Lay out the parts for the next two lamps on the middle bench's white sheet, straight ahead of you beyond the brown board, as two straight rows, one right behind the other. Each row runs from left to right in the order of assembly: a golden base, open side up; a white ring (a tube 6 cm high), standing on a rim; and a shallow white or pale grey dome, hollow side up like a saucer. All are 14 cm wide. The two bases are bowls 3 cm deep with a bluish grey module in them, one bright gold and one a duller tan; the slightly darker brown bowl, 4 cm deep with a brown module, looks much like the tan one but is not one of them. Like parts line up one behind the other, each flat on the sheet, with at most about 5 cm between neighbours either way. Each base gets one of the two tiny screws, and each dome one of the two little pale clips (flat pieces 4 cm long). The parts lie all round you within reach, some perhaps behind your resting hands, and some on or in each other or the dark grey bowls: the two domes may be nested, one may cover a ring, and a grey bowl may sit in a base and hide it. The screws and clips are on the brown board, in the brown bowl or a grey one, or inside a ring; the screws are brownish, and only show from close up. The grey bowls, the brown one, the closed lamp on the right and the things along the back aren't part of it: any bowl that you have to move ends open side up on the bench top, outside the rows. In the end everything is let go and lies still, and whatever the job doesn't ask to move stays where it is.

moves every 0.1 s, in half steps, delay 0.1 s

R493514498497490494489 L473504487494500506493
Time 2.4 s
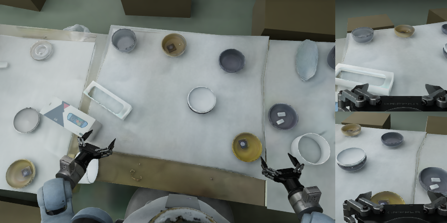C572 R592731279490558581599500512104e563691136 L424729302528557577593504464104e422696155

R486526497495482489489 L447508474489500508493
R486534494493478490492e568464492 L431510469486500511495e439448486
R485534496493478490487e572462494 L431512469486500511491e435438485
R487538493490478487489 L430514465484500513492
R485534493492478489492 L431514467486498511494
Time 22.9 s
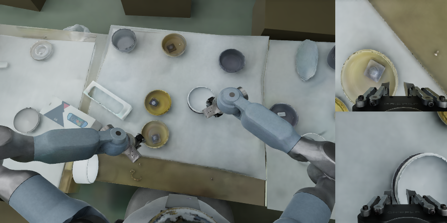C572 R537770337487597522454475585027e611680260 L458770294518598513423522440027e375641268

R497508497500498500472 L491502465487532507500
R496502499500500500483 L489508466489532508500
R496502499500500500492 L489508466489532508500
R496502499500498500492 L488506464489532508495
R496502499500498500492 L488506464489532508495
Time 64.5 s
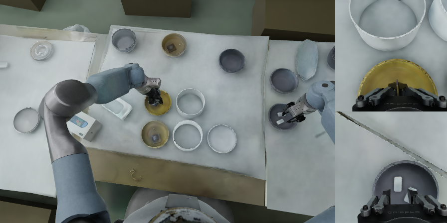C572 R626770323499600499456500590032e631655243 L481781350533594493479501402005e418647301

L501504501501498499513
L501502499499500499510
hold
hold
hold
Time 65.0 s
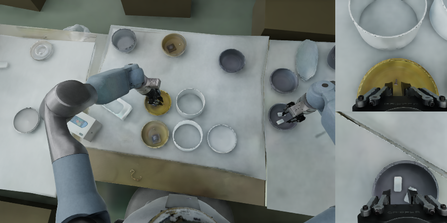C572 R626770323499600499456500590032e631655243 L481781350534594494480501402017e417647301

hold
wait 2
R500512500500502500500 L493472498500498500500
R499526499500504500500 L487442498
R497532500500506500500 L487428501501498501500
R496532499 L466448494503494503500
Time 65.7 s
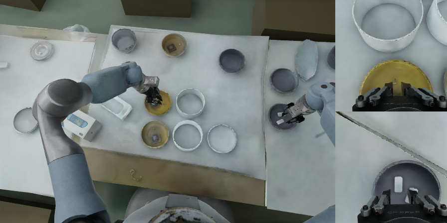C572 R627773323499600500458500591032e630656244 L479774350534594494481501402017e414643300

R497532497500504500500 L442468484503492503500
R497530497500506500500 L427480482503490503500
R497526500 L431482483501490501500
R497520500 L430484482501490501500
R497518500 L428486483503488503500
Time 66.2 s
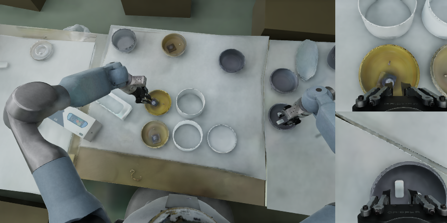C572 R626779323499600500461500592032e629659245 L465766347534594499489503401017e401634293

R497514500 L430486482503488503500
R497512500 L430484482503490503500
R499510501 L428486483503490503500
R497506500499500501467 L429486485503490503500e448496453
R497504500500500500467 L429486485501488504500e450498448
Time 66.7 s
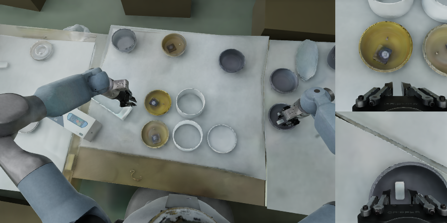C572 R627782323499600500461500592027e628660246 L447763343531595505499505400017e388630282

R496504501500500500478 L435484485503488503500
R494502500500498500484 L437482486504490501505
R494502500500498500484 L430484482503490503505
R494502500500500500484 L430486482503488503500
R494502500 L431484483501488501500
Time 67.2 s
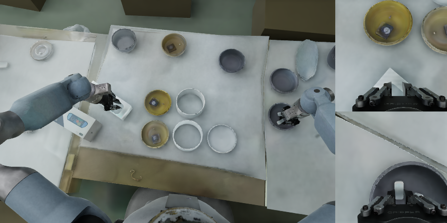C572 R627782323499600500461500592017e628660246 L430759340529595510509508401021e377629269

R496502499 L428486483501490501500
R496502499 L428486486503490503500
R497480500 L432486485503488503500
R497460500 L431486483503488503500
R503444503 L431486483503488503500
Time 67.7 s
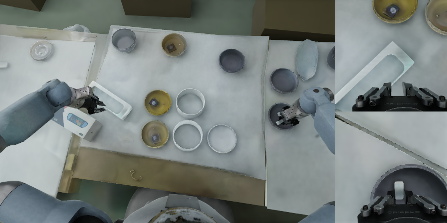C572 R626780322499600499461500592017e629659245 L412755336526596515519510402021e369630255

R504442507 L431490483503488503500
R501442507e510490482 L432490485504490501500
R503442506e510492482 L429492485503488500500
R503466503 L428494486501488501505
R503486503 L428496486503488503505
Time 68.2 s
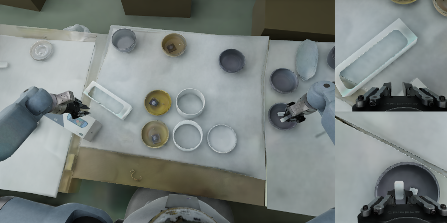C572 R626768322499600499461500592017e631656241 L394752332522595520528513405022e363635240

R503494503 L429496488503488503500
R504494504 L429498485503488503500
R504494504 L427498488504488501500
R503496503 L429498488504486501500
L428498489504488501500
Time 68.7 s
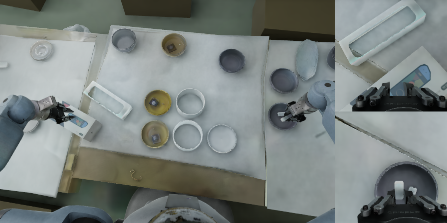C572 R626767323499600500461500592017e631655241 L376752328518595524537516409026e361643228

L428498489504488501500
L427498490504488501500
L428500489503488503500
L427500488503488503500
L428502486503488503500
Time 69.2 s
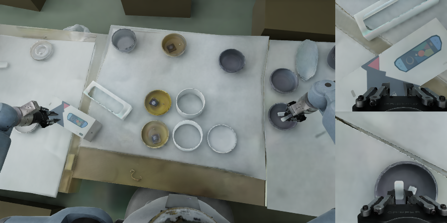C572 R626767323499600500461500592017e631655241 L359752325514595528546519413026e360649220

L425510483503488503500
L425514483503488503500
L427518482503488503500
L431526481501488501505
L431532481501488501505
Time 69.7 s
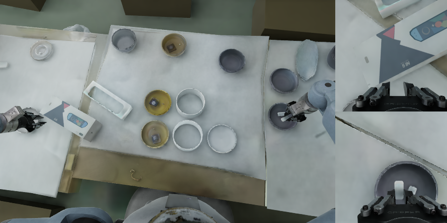C572 R626767323499600500461500592017e632655241 L341754322509594532554522419026e361651218

L431532481500488503500
L432534482500490503500
L432538482501490504500
L434538478499490504500
L455528477497494503500
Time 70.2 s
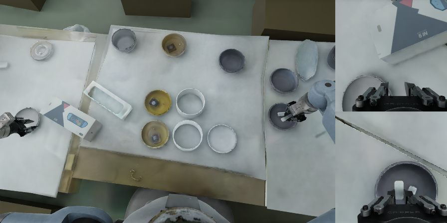C572 R626767323499600500461500592017e632655241 L326762320506593537562525426030e361645226

L455524471494498508500e511470557
L465526478497496503500
L465524481497496503500
L469522483
L478516486
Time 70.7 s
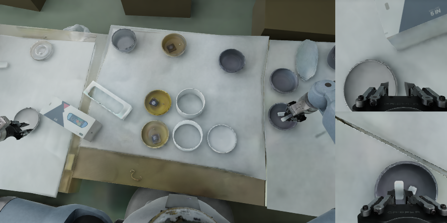C572 R626767323499600500461500592017e632655241 L317767317503593536565526429030e363638241

L483510494500498503500
L485508496
L487506496
L487506498
L487508496500498500500
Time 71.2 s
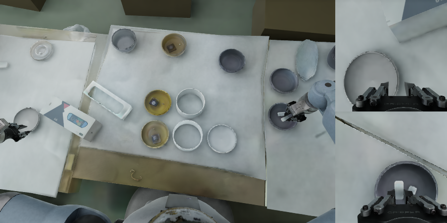C572 R626767323499600500461500592017e632655241 L314770316501593536566527430030e364639245

L490506496
L493504496
hold
hold
hold
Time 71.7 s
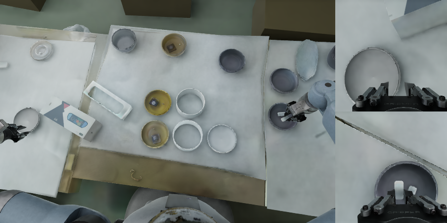C572 R626767323499600500461500592017e632655241 L312771315501593536566527430030e365640247

hold
R472500491500502500490 L501510504
R442502484500504500490 L503520509
R427504482499502501490 L503524506
R425506478499502501490 L501524504
R425506478499504501490 L500526506
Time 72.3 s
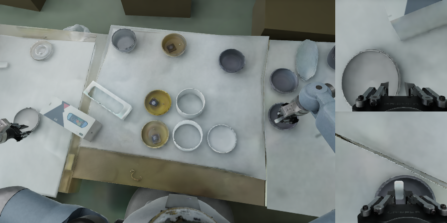C572 R617767321500600500465500594017e632655240 L313774317502593537567526430030e366643251

R427508476499504501490 L500524506
R428506478499502501490 L499520501
R423506478499502501490 L499518501
R424506479499502501490e496520501 L500516503
R423508478499502501490e496522501 L499508499499500501470
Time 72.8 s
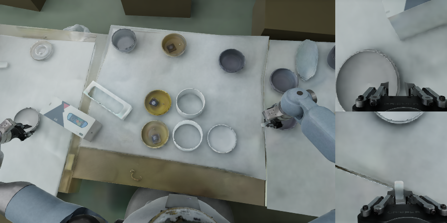C572 R600767316500600499470500596017e632656240 L314779319502593536566526430030e368647255

R423508478500504503490 L497502497499500501470
R425506478500502503490 L499500499500500500480
R427506479500504500490 L497502497500500500493
R422506481500504500490 L497502497499500501493e505498511
R424506479500502503490 L499500499499500501493e505496511
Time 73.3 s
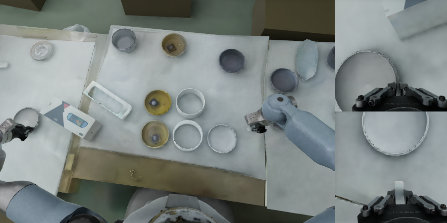C572 R583768311500600500476500597017e630660242 L313780319501593536566526430008e368648256

R430506476499502501490
R427506476499504501490
R425506478
R430508476500502500490 L499470499
R431508478500504500490 L499440499
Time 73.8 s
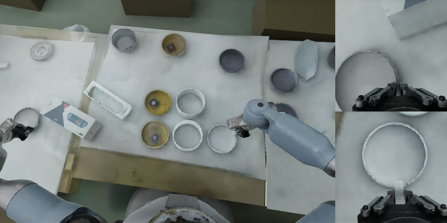C572 R567769307499600499481500598017e627664246 L313779318501593535566526429008e369647256

R434508478e481530515 L500428506
R454506484500500503490e486526508 L507448510
R466520488 L507474510
R476532493500502500490 L501492504
R479534493 L499500499
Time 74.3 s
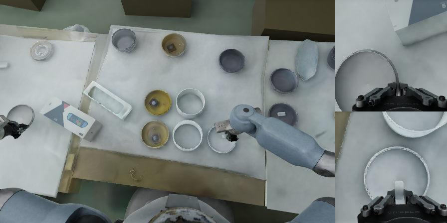C572 R555772303499600500484500599017e623669250 L314768319501593536566527430008e365638249

R485530493
R489524494
R490520496
R492516497e493522496
R494516497e494522491
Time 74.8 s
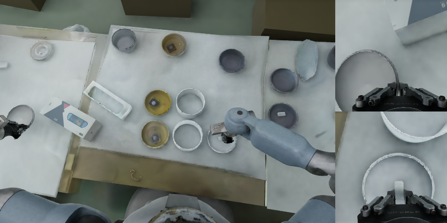C572 R553778303499600500484500599017e621673251 L314768319501593536566526430008e365638249

R493516496
R494514497
R496510499
R496508499500500500519
R494506500500500500519
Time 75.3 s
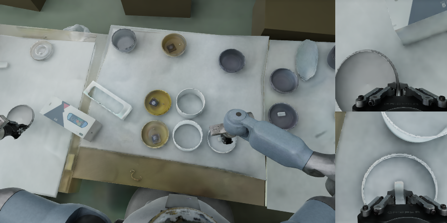C572 R552780302499600499485501599018e620676250 L313768319501593536566526430008e365638249

R494506500501500501516
R497504500e499510493
hold
R497502497
R497502497
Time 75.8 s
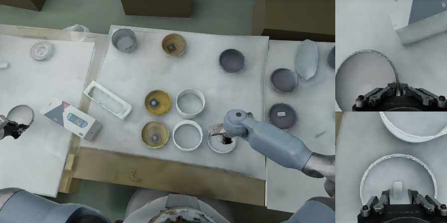C572 R552781302499600500485500599034e620677249 L313768319501593536566526430008e365638249

R497500497
hold
hold
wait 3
R507462504 L516470499500502500493
R508462503 L523464500
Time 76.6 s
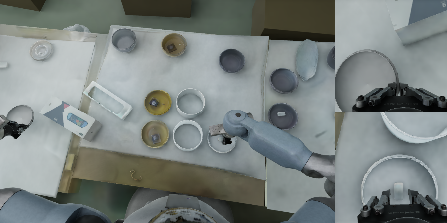C572 R552780301499600499485501599034e620677249 L313767318500594535566526429008e365637248

R511440514 L537452515506504497493
R507460502 L537458509503506497493
R529474519 L549454511503506497493
R552490519 L558454505501508499493
R567488529499504499500 L557454504501510499493
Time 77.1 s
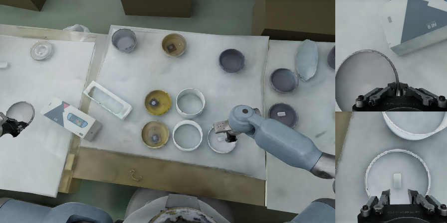C572 R556771303498600500484500599034e623672248 L321756319502593536563527427008e364627240

R566490531 L565472498499512499493
R566494531501504499500 L575484500499512499493
R568496526501506499500 L579488501499512499493
R565496526 L578494500499512499493
R566496531 L579500501499512499493e507476496
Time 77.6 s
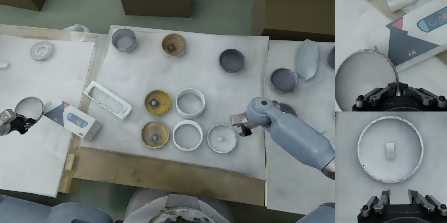C572 R572770309499600499485501599034e627668244 L337749320505593536556527422008e369612243

R566496531500506500500 L576504498499512499493e504484493
R567494529500506500500 L579500504500512497493
R570494529 L578500503500512500493
R569494528 L578500505501512499493
R566496528501506499500 L582500504500512497493
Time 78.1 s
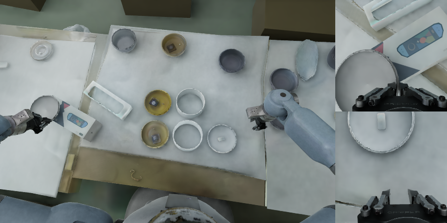C572 R588769316499600499487501599034e629665242 L355749321508593535548527417008e371607244

R567496529501506499500 L581500505499512499493
R566496528 L579500507501514499493
R570494529 L579500504501514499493
R570494529500506500500 L579502501499512499493
R568494526500506500500 L579500504499512499493e499502499
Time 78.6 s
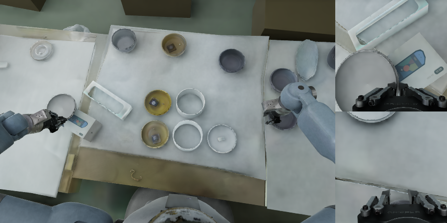C572 R605768322499600499489501599034e629664242 L373749322512593534540527412008e373604245

R563494528 L579500504500514500493e496506496
R565496529500504500500 L582500507501514499493
R565496529 L581498508501512499493
R560502528 L579500504500512497493
R558510525500504500500 L582500504500514497493
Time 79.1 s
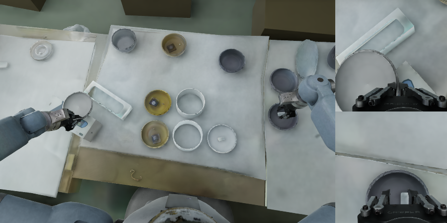C572 R621768329499600499491501600034e628664245 L391749323515593532531527409008e373605246

R553512523 L579500504501512499493
R534506515 L578502503500512500493
R514500509 L581502503499514499493
R500498506 L579500504501514499493e496520513
R497498506 L578502503501514499493e496522513
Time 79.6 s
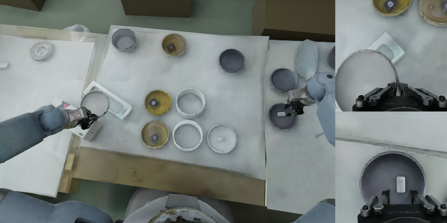C572 R629770331499600498492501600034e626665248 L410749324519593531521527406008e374606250

R500498506 L582504501500512497493
R500498506e503488503 L578502505500512500493
Re503486503 L578504503500512500493
L581504503500514497493e512516536
L578506500499512499493e512516536
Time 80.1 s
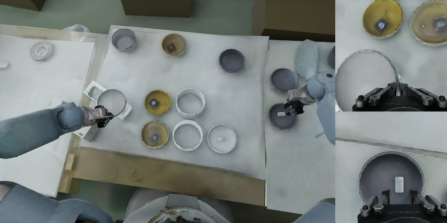C572 R629770332499600499492501600034e626663249 L428750325522593529512527404008e376610257

L576504501500512500493
L581504503500514497493
L576506501500512497493
L575506502500512500493
L578506500500514500493
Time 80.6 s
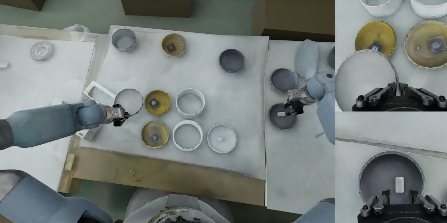C572 R629770332499600499492501600034e626663249 L446752326525593526502527404008e382612268

L576504501501514499493e529514541
L575506500499512499493e528516540
L579504501499512499493
Re503488500 L576502504501512499493
Re503486500 L573504504501512499493
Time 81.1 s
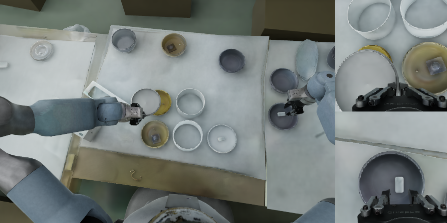C572 R629770332499600499492501600034e626663249 L464753326527593523492526404008e391614280

L575506502500512500493
L575504505500512500493
L575504505501512499493
L575504505501512499493
L573504504499510499493
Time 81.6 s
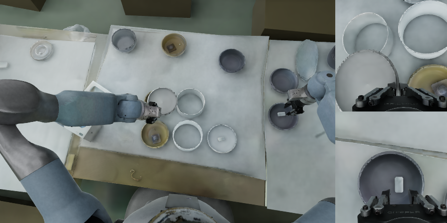C572 R629770332499600499492501600034e626662250 L482754327529593521482527405008e403616290

L573504504499510499493
L575504505501512499493
L575504502501512499493
L573504504500512500493
L575504502500512500493
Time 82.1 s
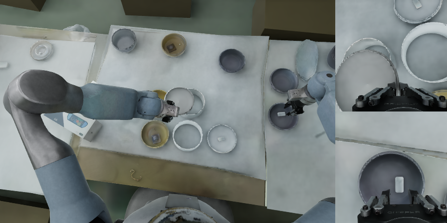C572 R629770332499600499492501600034e626662250 L500755328531593518473527407008e417618297

L575502505501510499493
L573504504499510499493
L575504505499512499493
Re503488500 L576502507500512497493
Re503488500 L575502505501512499493
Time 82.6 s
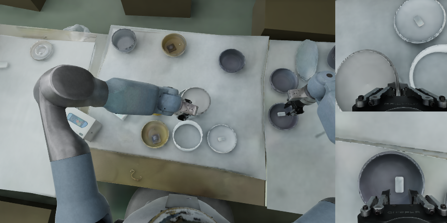C572 R629770332499600499492501600034e626661250 L518757328533593514464526410008e431622303

L576504504501512499493
L576504504500510497493e537538512
L575504505500510497493e532544510
L576504504499510499493
L576504504500512500493
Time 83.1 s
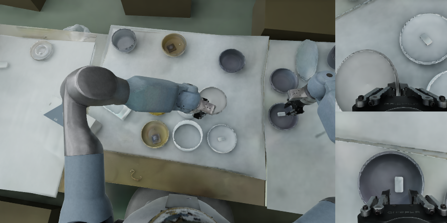C572 R629770332499600499492501600035e626660250 L536758329534593511455526414008e443629305

L562526507501510499493e535554508
L548550506501506499493e523576506
L535556499499504499493
L525548498
L510544502
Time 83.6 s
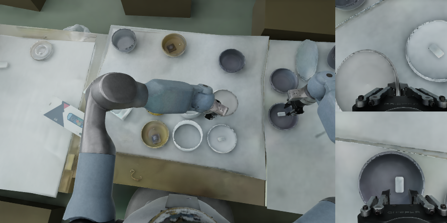C572 R629770332499600499492501600035e626660250 L548767330535593509449527418008e452640307

L499544499e487556498
L499534499e482554498
L504526496
L504518499
L504514499
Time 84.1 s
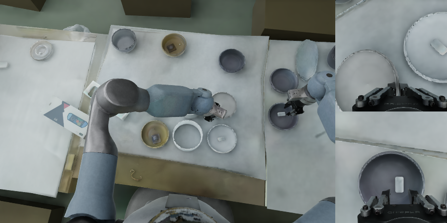C572 R629770332499600499492501600035e626660250 L548776330535593509449526418008e452650306

L504510499
L504512499e492524497
L501512499e492526497
Re501490501 L503512497
Re501488501 L503508500
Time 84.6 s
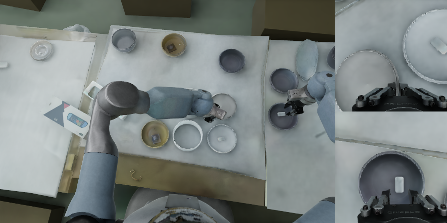C572 R629770332499600499492501600035e626660250 L548779330535593509449527418008e451654306

L504506499499500499521
L506504497499500499521
L503502497499500499517
L504500496499500499506
L504498496
